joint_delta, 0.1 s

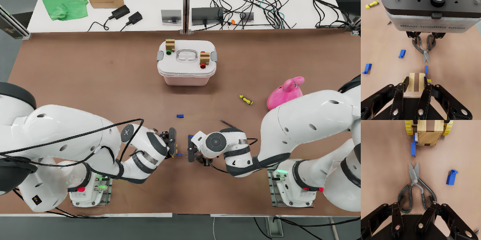R joints 52 19 20 -144 -27 162 6, 107 -83 6, 0 0 -100, 100 0 0, 68. L joints -52 14 -28 -142 -120 182 132, 133 90 52, 0 -42 -91, -100 0 0, 43. Camera -8 36 932, 32 1 -95, -1 -100 -1

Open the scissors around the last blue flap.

R504506495503495503504515 L500500500500500500500460
